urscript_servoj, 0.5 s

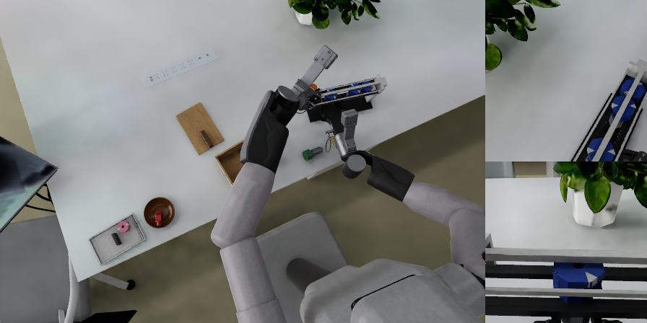R joints 14 40 -47 -84 45 -14 -42, 566 -291 87, 97 -18 -17, -19 -98 0, 25. L joints -81 -6 87 -41 -64 37 -25, 588 -210 217, 28 -65 -71, -92 -40 0, 23. Camera 283 172 1120, 20 -9 -98, -41 -91 0
servoj([0.2375, 0.6931, -0.8234, -1.4605, 0.7922, -0.2496, -0.7305]) # right
rq_move(165) # right
servoj([-1.4145, -0.1096, 1.5239, -0.7193, -1.1239, 0.6532, -0.4419]) # left
rq_move(171) # left

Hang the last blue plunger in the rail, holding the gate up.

servoj([0.2037, 0.7371, -0.7853, -1.4645, 0.8107, -0.2678, -0.6861]) # right
rq_move(211) # right
servoj([-1.4137, -0.1074, 1.5244, -0.7168, -1.1230, 0.6500, -0.4433]) # left
rq_move(224) # left
